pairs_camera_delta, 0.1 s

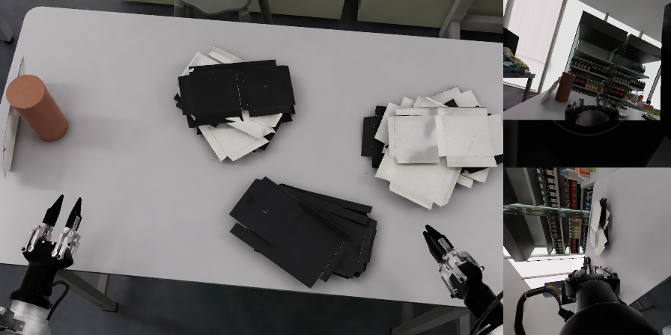R 308 115 1027, -45 -73 51, 9 53 84, 25. L -329 63 1068, 25 -90 36, 92 10 -39, 39. Camera 1117, 0 -36 -93

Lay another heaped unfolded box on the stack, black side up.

R: position x=+0 y=+0 z=+0 grip=-1 | L: position x=-32 y=-6 z=+4 rotation rx=-0.1 ry=-6.6 rz=-0.5 grip=+1
